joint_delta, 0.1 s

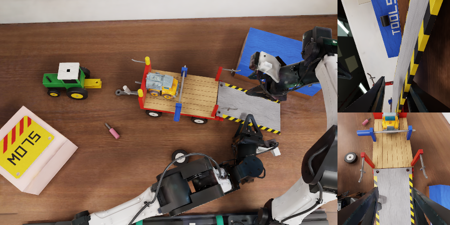R joints -13 106 92 -75 -43 -88, 368 -219 195, 17 67 -73, 97 -26 -1, 49. L joints -73 153 85 69 -60 102, 313 -237 61, 98 -19 0, 4 18 -98, 30. Camera 23 28 898, 36 -2 -93, -4 -100 0

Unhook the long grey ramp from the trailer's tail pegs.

R500500500500500500501 L500495498491500491470
